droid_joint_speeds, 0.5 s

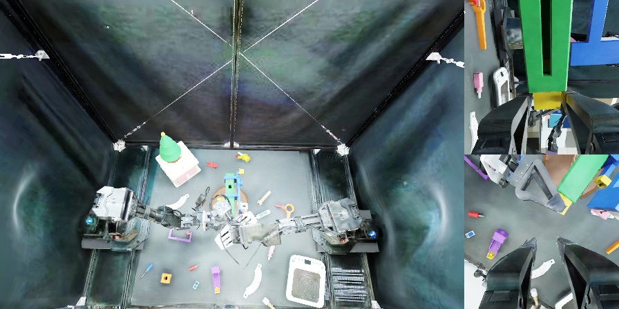R joints 12 17 -27 -16 92 62, -42 3 270, 24 18 -95, 62 -79 1, 21. L joints -1 11 53 -6 -65 -91, 0 5 179, 6 -100 0, 6 0 100, 27. Camera -217 19 1256, 44 -1 -90, 1 -100 2

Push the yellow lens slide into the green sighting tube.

[0.00, 0.00, 0.00, 0.00, 0.00, 0.00, 0.68, 0.03, -0.01, 0.03, 0.03, -0.02, -0.01, 1.00]
